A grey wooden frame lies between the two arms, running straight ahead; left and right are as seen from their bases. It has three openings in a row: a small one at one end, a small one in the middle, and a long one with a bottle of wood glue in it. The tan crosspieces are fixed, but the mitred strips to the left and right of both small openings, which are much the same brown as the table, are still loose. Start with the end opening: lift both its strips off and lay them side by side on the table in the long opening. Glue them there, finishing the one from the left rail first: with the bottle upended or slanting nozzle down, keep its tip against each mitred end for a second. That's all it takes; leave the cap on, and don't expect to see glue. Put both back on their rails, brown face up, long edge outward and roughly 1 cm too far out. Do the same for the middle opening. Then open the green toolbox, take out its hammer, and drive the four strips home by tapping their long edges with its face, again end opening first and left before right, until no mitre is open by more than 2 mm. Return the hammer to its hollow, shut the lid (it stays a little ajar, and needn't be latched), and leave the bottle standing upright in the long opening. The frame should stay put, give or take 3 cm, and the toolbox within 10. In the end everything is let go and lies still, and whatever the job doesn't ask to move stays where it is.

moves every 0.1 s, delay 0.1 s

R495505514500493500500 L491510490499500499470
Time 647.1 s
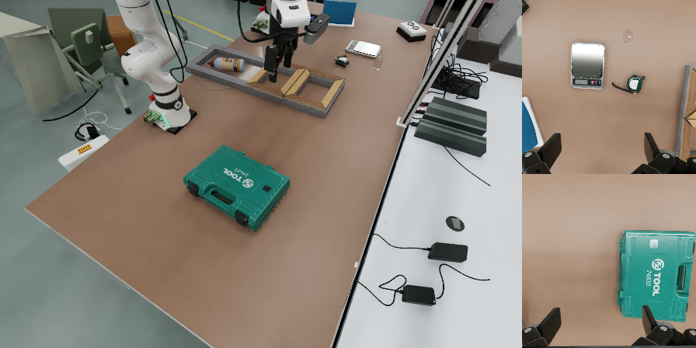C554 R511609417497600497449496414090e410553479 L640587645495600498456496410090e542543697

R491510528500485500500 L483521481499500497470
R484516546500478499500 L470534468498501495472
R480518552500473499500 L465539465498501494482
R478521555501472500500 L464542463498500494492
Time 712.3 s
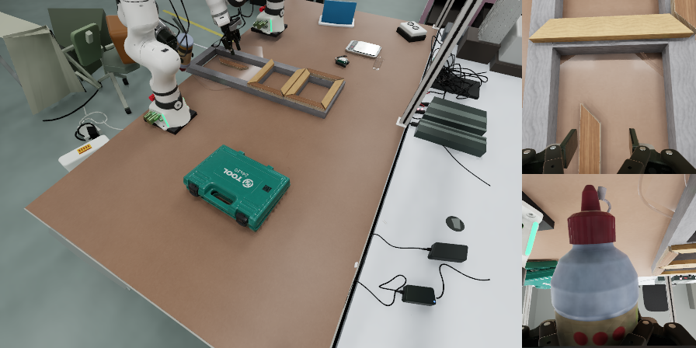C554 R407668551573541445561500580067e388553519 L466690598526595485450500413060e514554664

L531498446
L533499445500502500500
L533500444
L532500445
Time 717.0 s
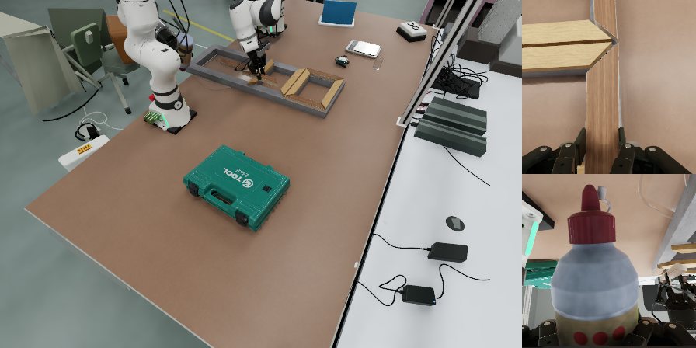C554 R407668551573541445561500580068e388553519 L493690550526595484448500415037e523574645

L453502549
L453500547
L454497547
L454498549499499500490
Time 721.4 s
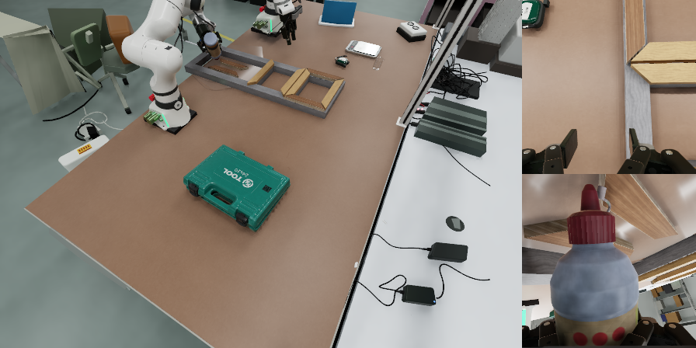C554 R433692608549544425587474541068e411598565 L541680611527595485451500413060e519540697

hold
hold
R501505500
R503511500
R505510501
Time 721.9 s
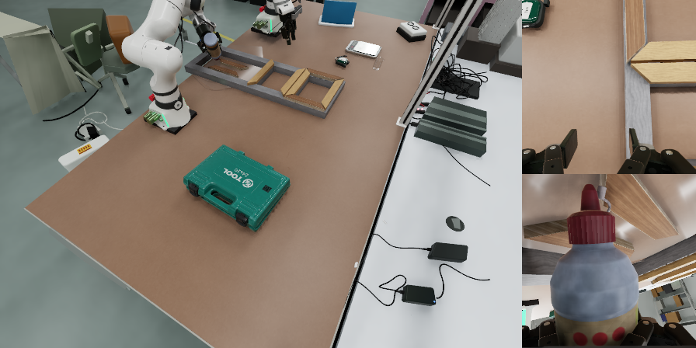C554 R433693608549544425587474541068e412599565 L541680611527595485451500413060e519540698

R505504502
R504498503
R503498502
R503499500
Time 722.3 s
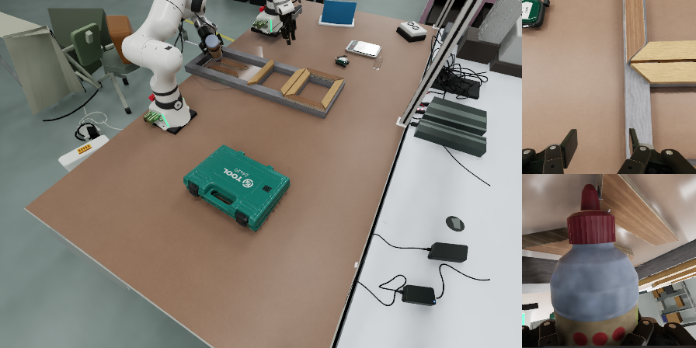C554 R434695608548544425587474541068e412600566 L541680611527595485451500413060e519540698

R502499500
R502499501
R502499501
R502499501
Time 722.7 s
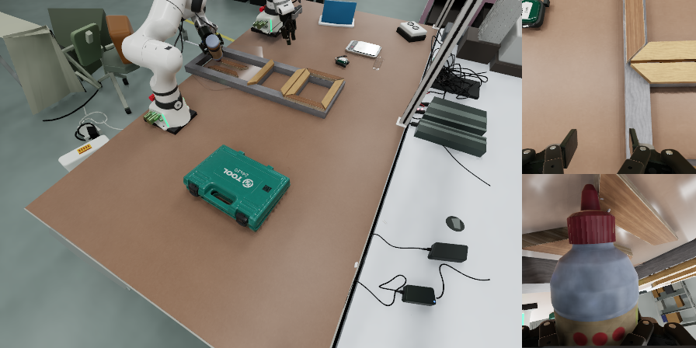C554 R435694608549544425587474541068e412600566 L541680611527595485451500413060e519540698

hold
hold
hold
hold
R501500500
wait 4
R503487497500499500490
R506474493499497500490
R531477484498490502490
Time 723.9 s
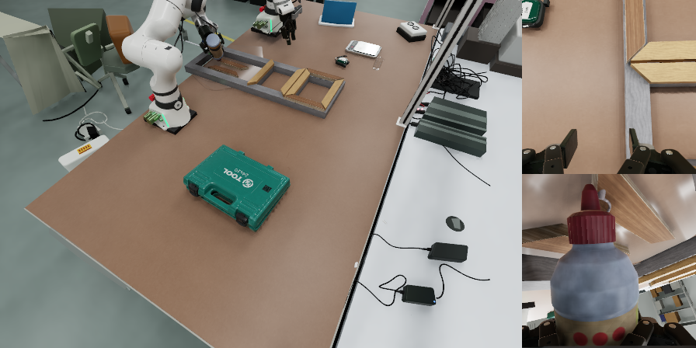C554 R437690607550543425587474543068e414596563 L541680611527595485451500413060e519540698

R554492478498484503490
R568507473498482503490
R566505474498483503490
R561497479498482503490
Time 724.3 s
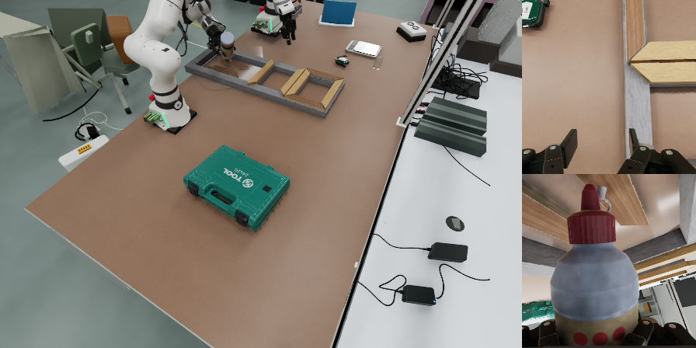C554 R461688598565543437575480563068e420584553 L541680611527595485451500413060e519540698

R560497479498482503490
R558502477498483503490
R556505479498484503490
R533514491499489502490
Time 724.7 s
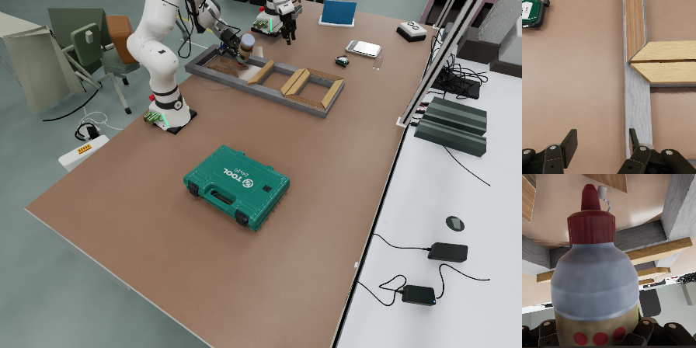C554 R486688590576544453558486580068e425576543 L541680611527595485451500413060e519540698

R514522500500495501490
R499518506
R499506504
R501496500
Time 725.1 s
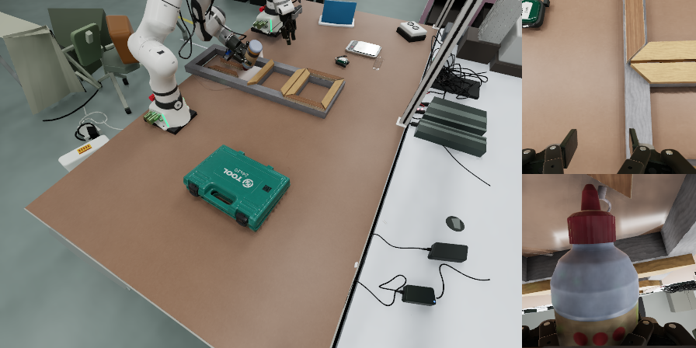C554 R489694590578544456554486583068e427577542 L541680611527595485451500413060e519540698

R500498499
R498502498
hold
hold
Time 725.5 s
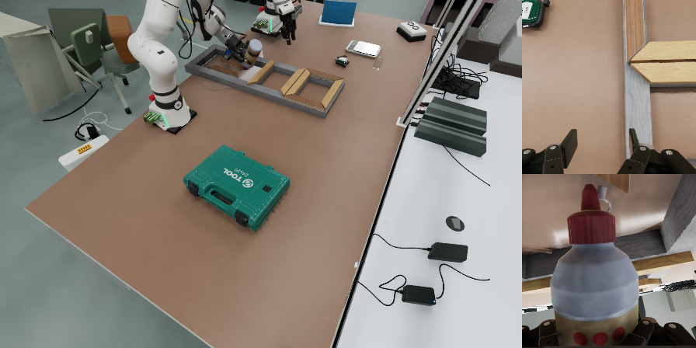C554 R489693590578544456554486583068e427577542 L541680611527595485451500413060e519540698

hold
R501500503
R501500505
R501501506
R499501506
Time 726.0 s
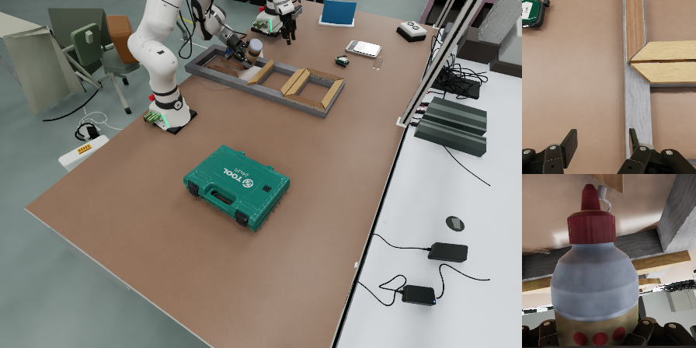C554 R490693591578545456554486583068e427577542 L541680611527595485451500413060e519540698

R498500504
R499499503
R499500502
hold
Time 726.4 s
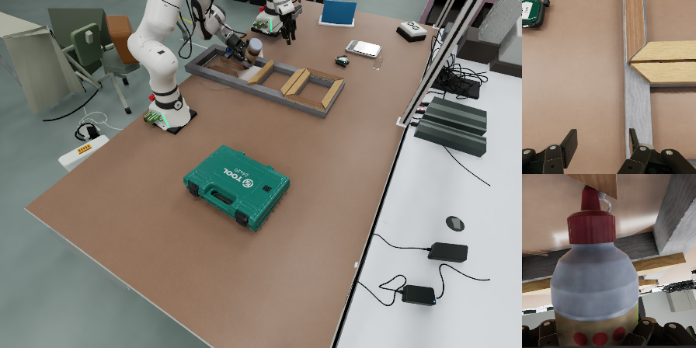C554 R490693592578545456554486583068e427578543 L541680611527595485451500413060e519540698

hold
R499500501
R499500502
hold
hold
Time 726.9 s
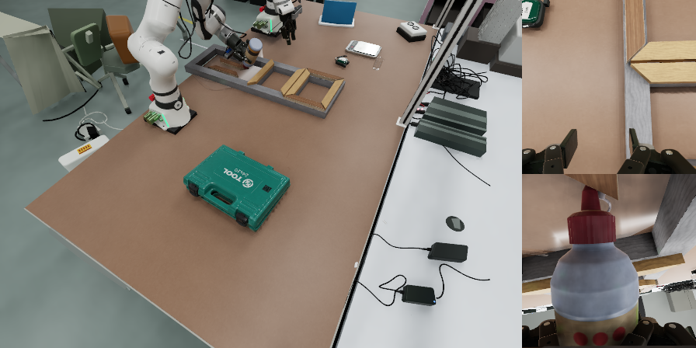C554 R489693593578544456554486583068e427578543 L541680611527595485451500413060e519540698

hold
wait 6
R502499494498496500490
R503497487496493501490
R501498487494488502490
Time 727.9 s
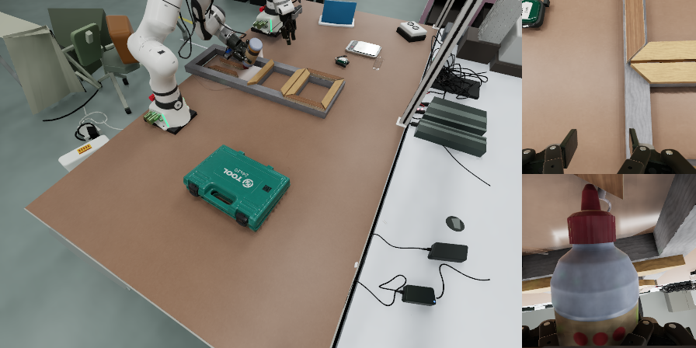C554 R490693591580543458551490586068e427577542 L541680611527595485451500413060e519540698

R498499493493486504490
R496500499493485504490
R496500498492485503490
R498500497493487503490
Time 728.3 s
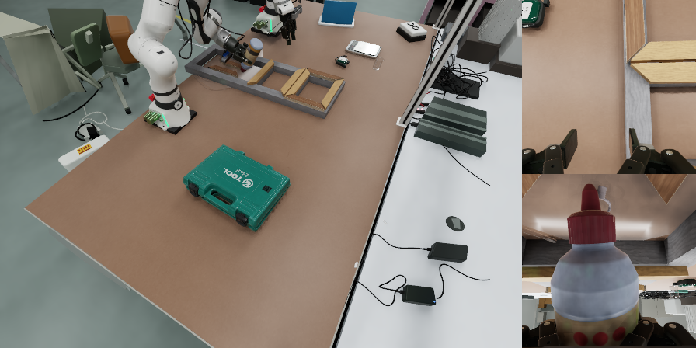C554 R489693589585543470532503595068e425572538 L541680611527595485451500413060e519540698

R497501497495489503490
R499500499498494502490
hold
hold
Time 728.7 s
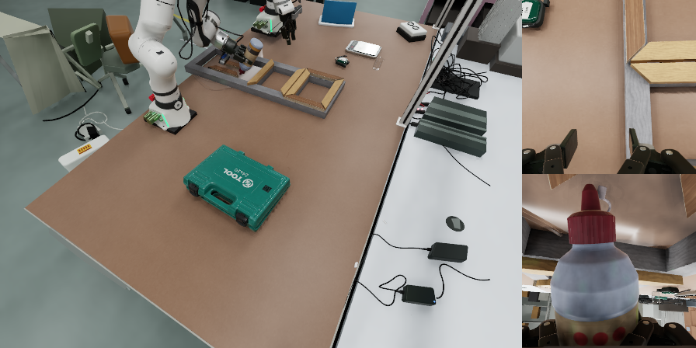C554 R488693588586544476523508597068e423569535 L541680611527595485451500413060e519540698

hold
hold
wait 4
R496501500
R493502500
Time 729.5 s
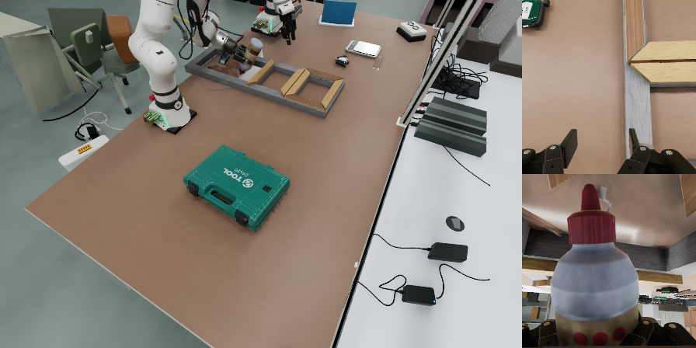C554 R488693588586544476523508597068e423569535 L541680611527595485451500413060e519540698

R492501499
R494500498
R496499498
R497499498
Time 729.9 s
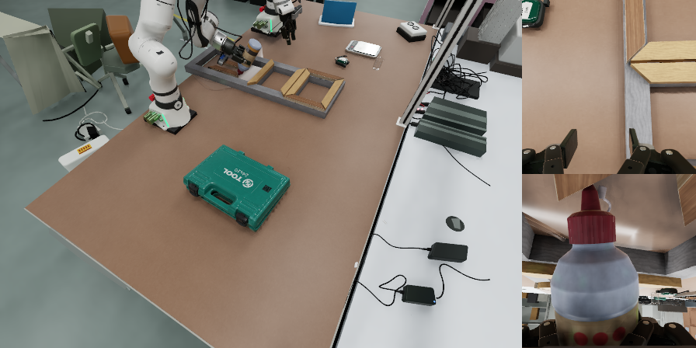C554 R485694588586545477522508597068e423569535 L541680611527595485451500413060e519540698

R498498499
R498498499
R498498499
R498498499
R498499499
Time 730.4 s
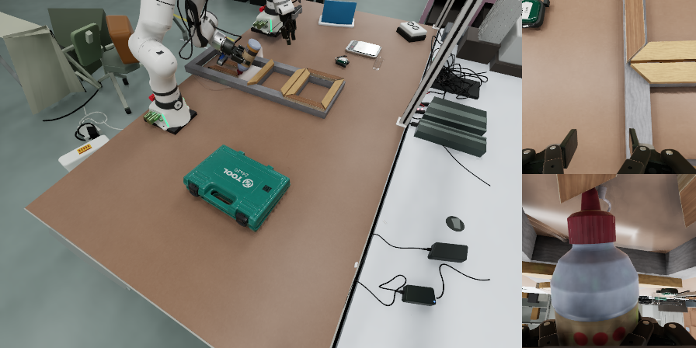C554 R485694588586544476523508597068e423569535 L541680611527595485451500413060e519540698

hold
hold
hold
hold
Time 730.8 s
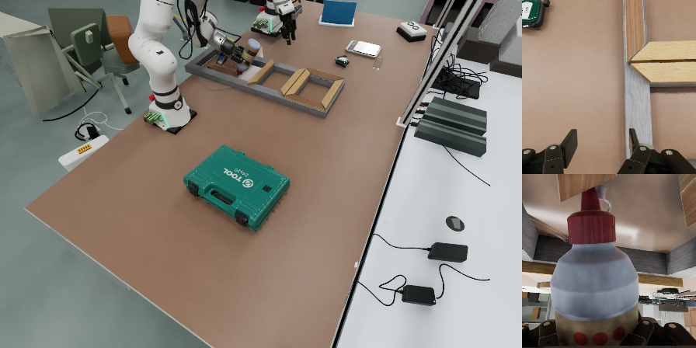C554 R484694588586544476523508597068e421568535 L541680611527595485451500413060e519540698

R499500500
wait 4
R500486505499499500490
R500473510499498500490
R479477527497494500490
R457495538494490501490
R444508544493489501490
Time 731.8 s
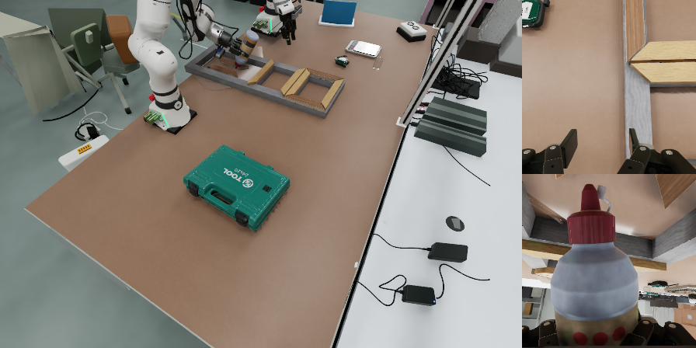C554 R476686598588544483513512598068e417567535 L541680611527595485451500413060e519540698

R449504544494491501490
R456499544494491501490
R454501543494490501490
R453505540494490501490
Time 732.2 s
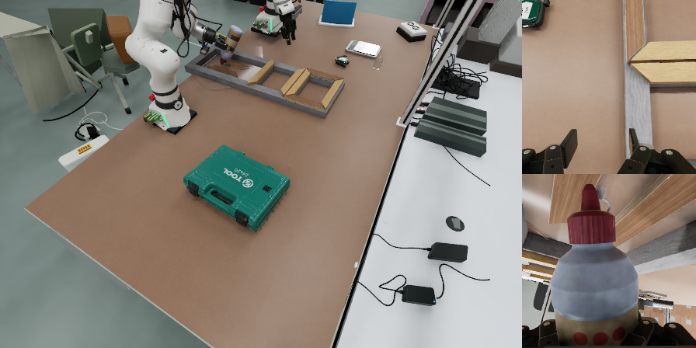C554 R454687616590544492498521598068e413572544 L541680611527595485451500413060e519540698

R456505539495491501490
R476513522496495500490
R490524507
R502520499
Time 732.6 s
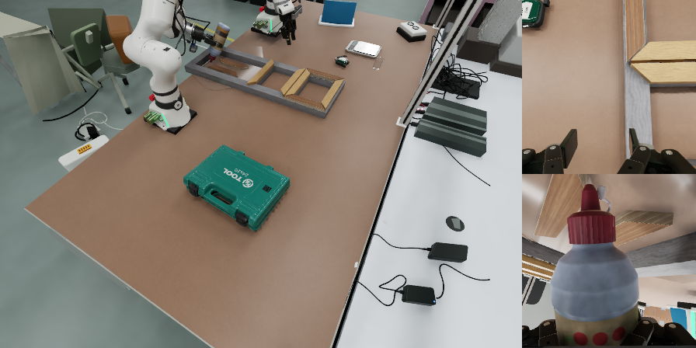C554 R441693625590544497490527596068e410577551 L541680611527595485451500413060e519540698

R503506503
R500495504
R500498501
R500502499
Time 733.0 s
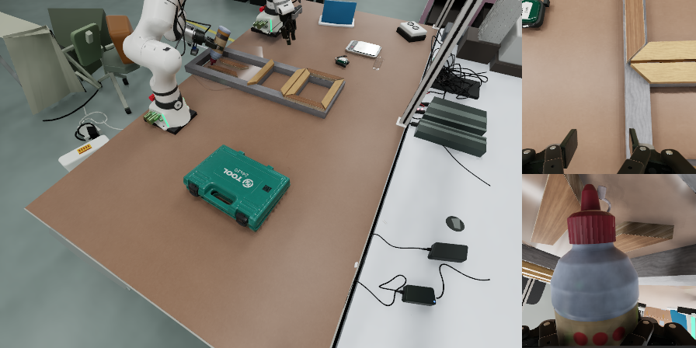C554 R442694625590544497490526596068e411579553 L541680611527595485451500413060e519540698

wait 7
R501501500
R501502499
R502502498
R501501496
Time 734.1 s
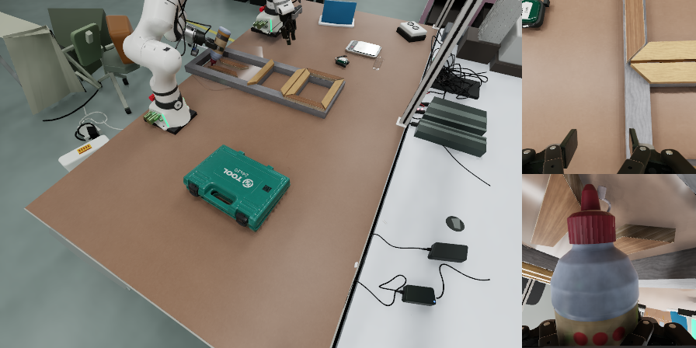C554 R442695625590544497490527596068e411579553 L541680611527595485451500413060e519540698

R501500496
R501499496
R501499498
R500499498
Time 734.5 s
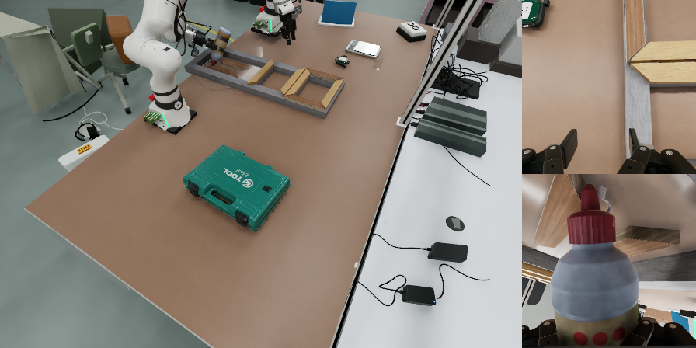C554 R443695624590544497490527596068e411579553 L541680611527595485451500413060e519540698

R500500498
R500499498
R500499498
R500499498
hold
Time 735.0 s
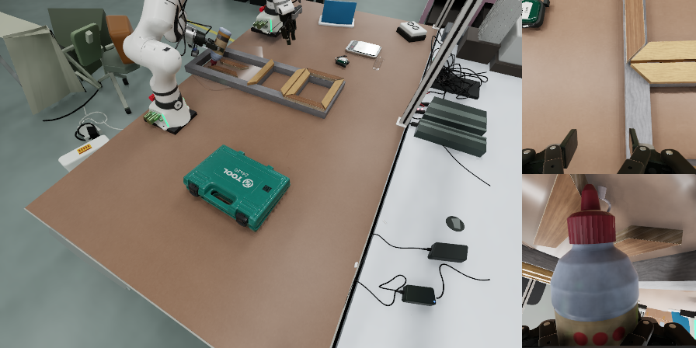C554 R443695624590544498490526596068e411579553 L541680611527595485451500413060e519540698

hold
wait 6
R499484502 L486502502
R498469505 L471504503
R493452491 L451507506
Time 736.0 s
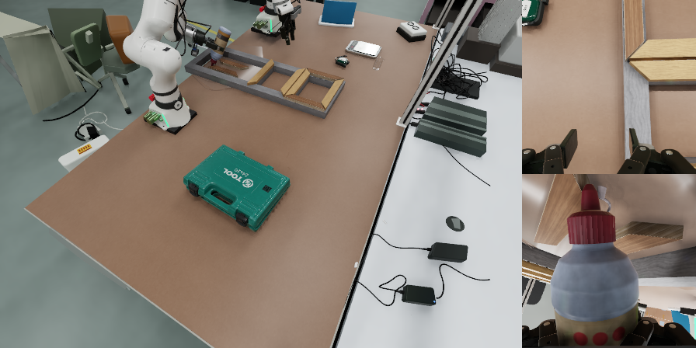C554 R443689625590544498490526596068e409574548 L535681612526595485451500413060e518540698

R490448475 L444508508
R484455457504502499490 L440509508
R479462455509505498490 L440510507
R474481468516509496490 L440510506
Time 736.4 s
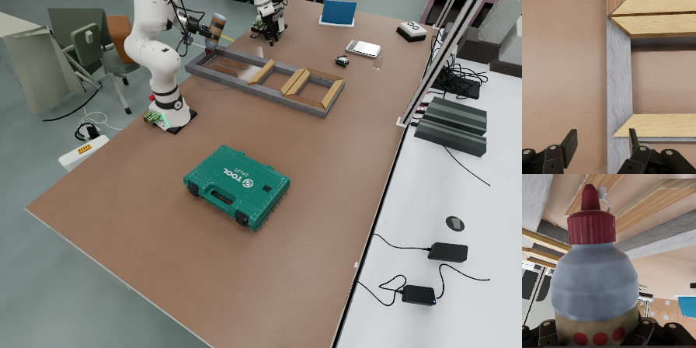C554 R437669611591542497494520598068e403563536 L511684615527595485451500413060e515541696

R473493484521513495490 L440510506
R474500495522514494490 L440510506
R474500495522515494490 L440510506
R473497494522514493490 L439510506
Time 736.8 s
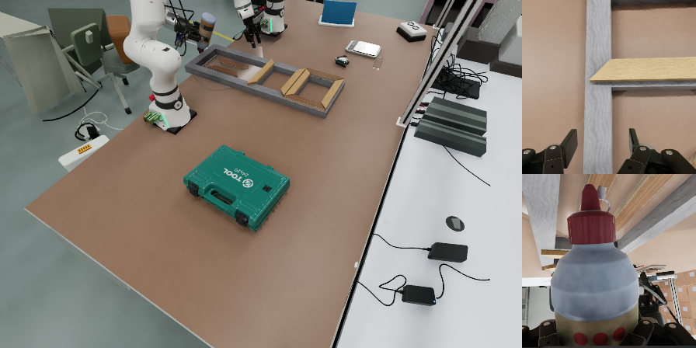C554 R426667605593536493513486598068e397561535 L485688619526595485451500413060e513543688

R473497493521514493490 L440510506
R474498493522514494490 L440510505
R474499493522515494490 L440510506500501500500
R473498493522515494490 L446518504
